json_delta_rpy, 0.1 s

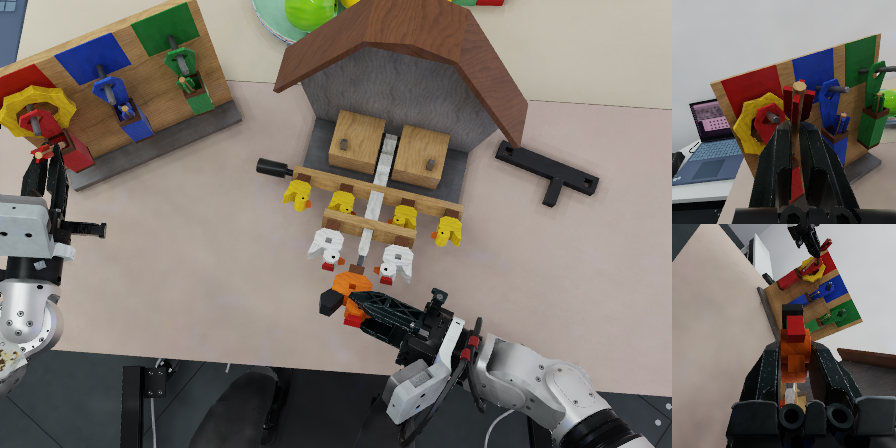R 217 -66 162, 37 92 -13, 52 -9 85, 18. L 339 252 216, 100 4 2, 5 -98 -20, 6. Camera 141 -49 820, 24 2 -97, 7 -100 0

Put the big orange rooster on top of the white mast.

{"right": {"grip": 0.00}, "left": {"position": {"x": 1.1, "y": 0.9, "z": -2.9}, "rotation": {"roll": -0.3, "pitch": 0.4, "yaw": -0.1}, "grip": 0.00}}
